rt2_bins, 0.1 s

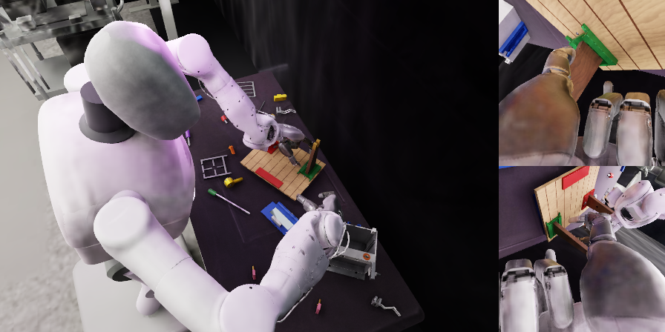R 477 -186 165, -12 69 -71, -92 19 35, 66, tips -60 -56 199, -58 -135 199, -27 -77 97, -7 -80 91, 11 -88 81. L 570 9 84, 22 -46 -86, 89 45 -1, 63, tips -56 60 196, -56 133 197, -27 77 97, -6 80 92, 12 87 83. Camera 120 -559 1063, 22 52 -83, 92 -40 -1

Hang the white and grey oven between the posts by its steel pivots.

0 127 120 130 111 119 142 78 128 128 128 128 128 128 128 128 128 128 128 128 128 128 128 128 128 128 128 128 128 81 128 128 128 128 128 128 128 128 128 128 128 128 128 128 128
